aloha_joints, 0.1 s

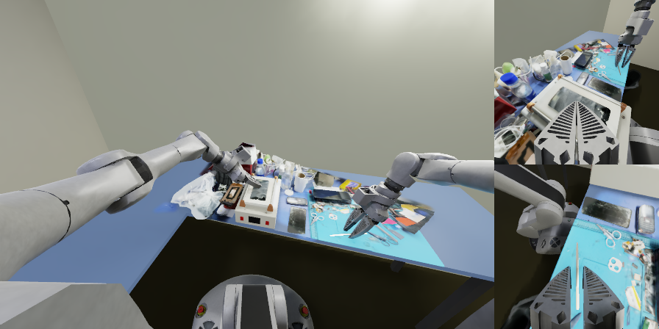R joints -14 -55 -99 -44 23 24 70, 264 -390 19, -2 34 -94, 100 8 0, 29. L joints 23 20 59 -47 -20 22 -58, 435 -22 124, 21 -68 -71, -96 -29 0, 0. Base. Camera -237 25 630, 86 1 -51, 1 -100 0
[0.399, 0.346, 1.025, -0.817, -0.344, 0.386, -1.018, 0.00, -0.236, -0.967, -1.728, -0.770, 0.396, 0.410, 1.228, 0.24, 0.000, 0.000, 0.000]

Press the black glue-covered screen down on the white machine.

[0.400, 0.343, 1.026, -0.808, -0.343, 0.379, -1.018, 0.00, -0.200, -0.957, -1.820, -0.758, 0.449, 0.428, 1.205, 0.24, 0.000, 0.000, 0.000]
